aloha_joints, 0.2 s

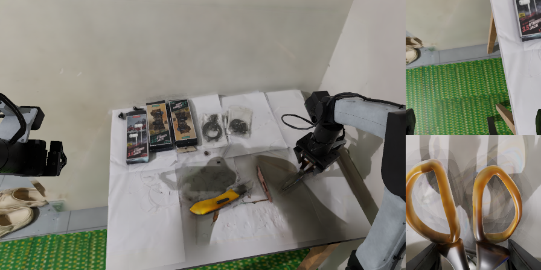R joints -1 110 72 -55 0 58, 332 -314 32, -3 0 -100, -85 -52 3, 53. L joints 13 69 75 -67 7 17, 277 356 246, 50 0 -87, -8 -100 -4, 97. Camera -75 41 742, 61 -6 -79, -9 -100 0
[0.229, 1.204, 1.313, -1.170, 0.116, 0.295, 0.99, -0.011, 1.913, 1.265, -0.955, 0.002, 1.014, 0.54]

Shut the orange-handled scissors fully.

[0.229, 1.204, 1.313, -1.170, 0.116, 0.295, 1.00, -0.026, 1.899, 1.269, -0.955, -0.002, 1.253, 0.12]
